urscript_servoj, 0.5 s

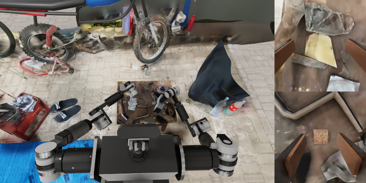R joints 139 -86 -118 -74 36 106 -36, 508 -174 53, 8 22 -97, 93 -36 0, 41. L joints -138 -117 141 -33 0 70 -61, 719 78 62, 43 5 -90, 12 -99 0, 74. Camera -172 16 1388, 55 -2 -84, -2 -100 1
servoj([2.4325, -1.5011, -2.0624, -1.2932, 0.6233, 1.8420, -0.6346]) # right
rq_move(113) # right
servoj([-2.4139, -2.0374, 2.4548, -0.5843, -0.0070, 1.2261, -1.0706]) # left
rq_move(0) # left

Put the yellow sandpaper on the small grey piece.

rq_move(111) # right
servoj([-2.4153, -2.0379, 2.4774, -0.5537, -0.0220, 1.1987, -1.0826]) # left
